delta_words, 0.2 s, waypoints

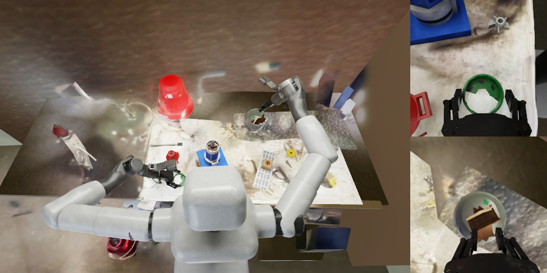R 312 954 755, -20 93 31, 85 0 53, 29. L -148 1097 406, 71 71 5, 9 -1 -100, 72. Camera 1135, -1 86 52, 100 1 0

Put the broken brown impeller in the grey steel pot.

R right 0 tipaway 0 open 1 L left 16 up 30 away 3 tipaway 1 open 1
